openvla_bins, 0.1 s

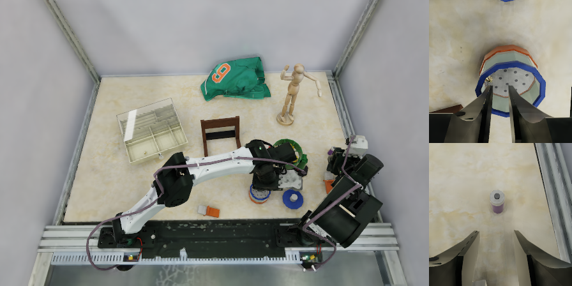R 460 57 985, 12 -56 82, 99 10 -7, 39. L 173 159 940, 35 53 77, -21 85 -49, 17. Camera 952, -3 -50 -87

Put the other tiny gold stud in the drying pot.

128 128 128 128 128 128 120 127 126 123 127 128 128 51
